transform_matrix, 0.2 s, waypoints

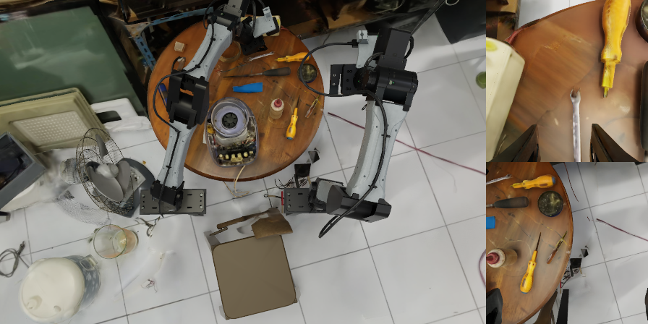R 279 -270 303, 47 2 -88, 2 -100 -1, 98. L 510 -60 70, 18 -58 -80, -96 -29 -1, 37. Camera -89 2 1104, 19 0 -98, -1 -100 0
right matrix: 0.882 0.019 0.470 0.279 0.012 -1.000 0.018 -0.270 0.471 -0.010 -0.882 0.303; gripper: 0.098
left matrix: 0.224 -0.958 0.180 0.510 -0.764 -0.288 -0.577 -0.060 0.605 -0.008 -0.796 0.070; gripper: 0.037

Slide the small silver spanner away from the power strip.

left matrix: 0.231 -0.960 0.158 0.501 -0.775 -0.280 -0.566 -0.061 0.588 0.009 -0.809 0.046
